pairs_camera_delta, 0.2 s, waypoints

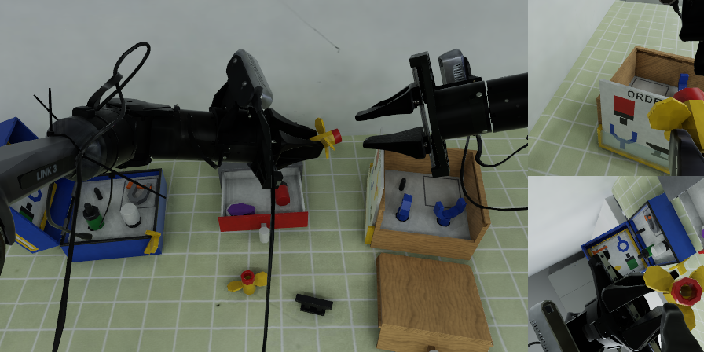R 131 -58 543, -88 13 46, 30 90 32, 28. L 57 -42 559, 92 3 39, 25 72 -65, 18. Camera 581, -4 -67 -74

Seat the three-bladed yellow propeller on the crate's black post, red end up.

R: position x=-21 y=+4 z=+12 rotation rx=-0.5 ry=+1.0 rz=-0.2 grip=-1 | L: position x=+0 y=+0 z=+0 grip=-4
